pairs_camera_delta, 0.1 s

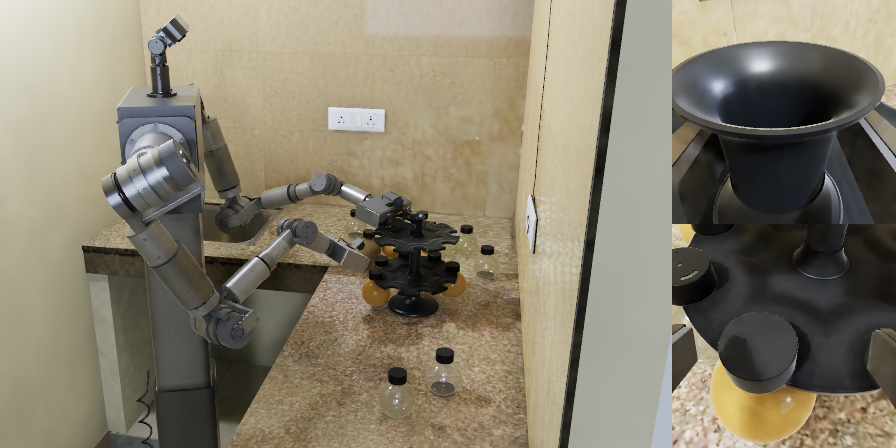R 95 113 1988, 72 33 61, 52 31 -79, 66. L 221 2 1990, 74 38 -56, -67 27 -70, 38. Camera 933, 0 -94 -34

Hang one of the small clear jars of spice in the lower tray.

R: position x=+27 y=+7 z=-43 rotation rx=-1.0 ry=-1.6 rz=+2.9 grip=+1 | L: position x=+0 y=+0 z=+0 rotation rx=+0.0 ry=-0.1 rz=+0.0 grip=-3
